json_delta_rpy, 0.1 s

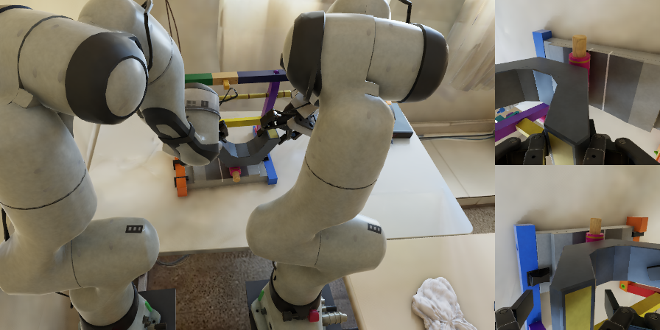R 477 -220 154, 9 54 -84, -9 84 53, 81. L 465 -58 156, 42 -47 -78, -6 84 -53, 40. Camera -317 -1 922, 66 -13 -74, -12 -99 7

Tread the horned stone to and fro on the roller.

{"right": {"position": {"x": -0.1, "y": 0.3, "z": -0.1}}, "left": {"grip": 0.01}}
